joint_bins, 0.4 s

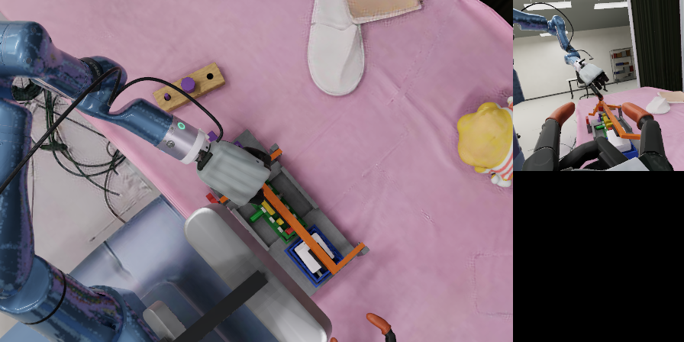R joints 15 -89 -10 -93 -89 85 71, 284 -171 208, 18 97 15, 97 -16 -17, 61, tips 29 91 128, 23 142 141, 4 69 73, -14 77 68, -33 79 67. L joints -56 -65 8 -94 114 52 25, 331 138 146, 34 2 -94, 7 -100 0, 30, tips -17 94 118, -3 121 149, 7 71 81, 25 77 72, 45 80 77. Camera 223 -9 1374, 10 11 -99, 74 -67 0

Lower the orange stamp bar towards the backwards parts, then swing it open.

128 128 128 128 128 128 128 162 128 128 128 128 128 128 128 128 128 128 128 128 128 128 128 129 128 128 128 129 129 130 0 128 128 128 128 128 128 128 128 128 128 128 128 128 128 128
